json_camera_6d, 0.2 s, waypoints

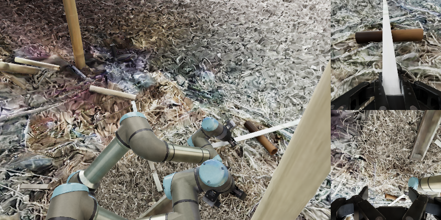R 239 292 1058, 34 37 86, -75 -45 49, 88. L 403 186 1645, 60 37 70, 39 63 -67, 33. Camera 1352, 0 -73 -69
{"right": {"position": [0.239, 0.292, 1.058], "rotation": [-0.566, 0.815, -0.127, -0.751, -0.445, 0.487], "gripper": 0.088}, "left": {"position": [0.403, 0.186, 1.645], "rotation": [0.695, -0.681, -0.232, 0.393, 0.629, -0.670], "gripper": 0.033}}

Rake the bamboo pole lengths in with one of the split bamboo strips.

{"right": {"position": [0.239, 0.292, 1.058], "rotation": [-0.566, 0.815, -0.127, -0.751, -0.445, 0.487], "gripper": 0.088}, "left": {"position": [0.402, 0.186, 1.644], "rotation": [0.702, -0.676, -0.222, 0.398, 0.632, -0.665], "gripper": 0.000}}
